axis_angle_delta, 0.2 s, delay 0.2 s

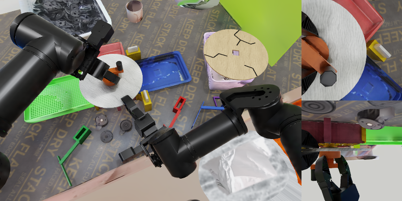R 499 -6 60, 97 26 0, 0 0 100, 5. L 600 23 82, 21 -30 -93, -80 -60 1, 62. Camera 169 21 705, 41 -15 -90, -34 -94 0

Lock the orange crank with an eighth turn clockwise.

right position: 0.0 0.0 0.0; rotation: -0.75 -0.55 -0.35 0.1; gripper: 0.0
left position: 0.0 0.0 0.0; rotation: 0.05 0.00 -1.00 5.0; gripper: 2.2
